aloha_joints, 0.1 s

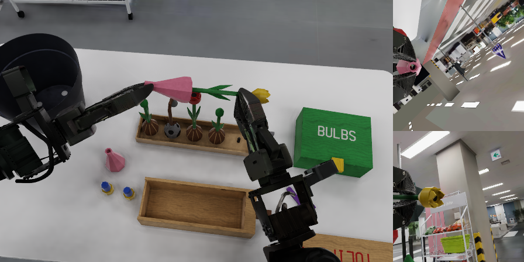R joints 11 -4 5 -109 -105 20 5, 513 -78 253, 89 41 21, 10 26 -96, 8. L joints -4 41 -8 -109 88 32 -25, 485 97 294, 53 -84 9, -59 -29 76, 17. Camera 151 -25 831, 43 4 -90, 10 -100 0
[-0.073, 0.717, -0.135, -1.894, 1.530, 0.553, -0.439, 0.18, 0.188, -0.062, 0.093, -1.905, -1.832, 0.346, 0.088, 0.09]

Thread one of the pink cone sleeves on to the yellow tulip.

[-0.102, 0.672, -0.180, -1.894, 1.499, 0.541, -0.409, 0.00, 0.188, -0.062, 0.093, -1.905, -1.832, 0.346, 0.088, 0.04]
